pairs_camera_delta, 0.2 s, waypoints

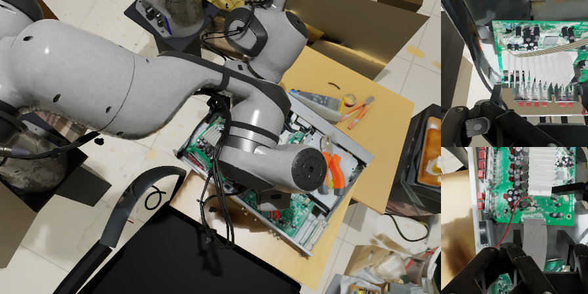R 62 46 887, -23 3 97, 68 -71 18, 46. L 1 -35 943, -47 66 58, 72 67 -19, 89. Camera 959, 0 -28 -96

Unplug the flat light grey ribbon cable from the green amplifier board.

R: position x=+6 y=+0 z=+5 rotation rx=-0.3 ry=-1.0 rz=+1.9 grip=-1 | L: position x=+0 y=+0 z=+0
